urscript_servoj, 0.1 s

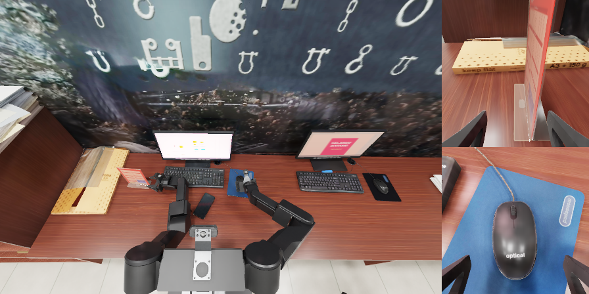R joints -46 44 72 -98 -66 -40 38, 508 -226 69, 63 12 -77, 18 -98 0, 89. L joints 36 8 12 54 -4 79 2, 495 392 107, 11 99 -13, 99 -11 0, 58. Camera -57 -45 1173, 62 -2 -78, -1 -100 2
servoj([-0.7996, 0.7756, 1.2486, -1.7088, -1.1506, -0.6945, 0.6625]) # right
rq_move(27) # right
servoj([0.6263, 0.1411, 0.2086, 0.9389, -0.0740, 1.3814, 0.0295]) # left
rq_move(107) # left

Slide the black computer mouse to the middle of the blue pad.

servoj([-0.8126, 0.8203, 1.2414, -1.8252, -1.1415, -0.7331, 0.6914]) # right
rq_move(25) # right
rq_move(102) # left
